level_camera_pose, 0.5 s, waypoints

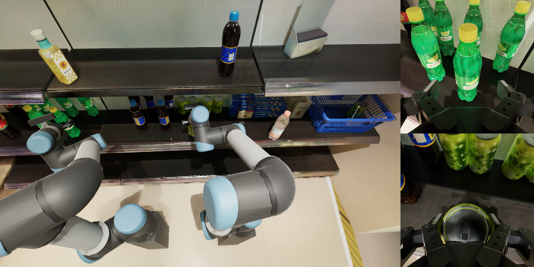R -27 845 657, -13 85 51, 97 0 24, 63. L -697 769 573, -39 57 72, 88 -1 48, 85. Camera 960, 1 82 57, 100 -2 0
R493711414487585551597500524063 L326692393461557572588499548085

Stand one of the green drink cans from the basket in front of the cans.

R493718414489588545597500524029
